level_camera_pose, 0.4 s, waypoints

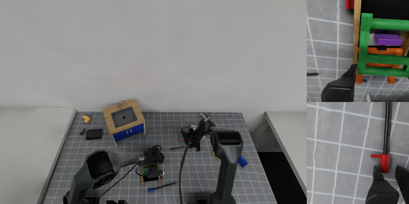R 231 948 425, -17 99 -2, -17 0 99, 29. L -21 908 313, -12 96 26, -99 -9 -13, 84. Camera 965, 0 78 63, 100 0 0
R558737356483599498483500599029 L495727328488596526401491487084

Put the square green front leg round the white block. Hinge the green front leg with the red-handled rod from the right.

R557737355483598497482500598030 L494731327495596526401498488043
